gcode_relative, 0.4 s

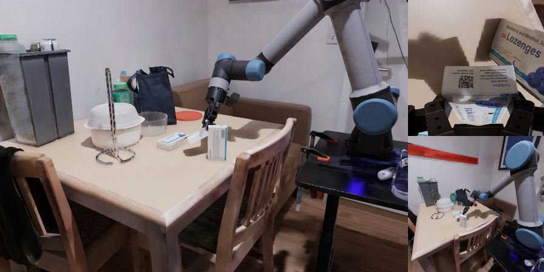R 541 261 84, -1 60 -80, -61 63 48, 57. Camera 45 1229 446, 44 -83 -34, -89 -46 0

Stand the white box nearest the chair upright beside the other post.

G91 G1 X-6.8 Y-1.5 Z8.8 A-3.2 B11.1 C-11.2 S56.6
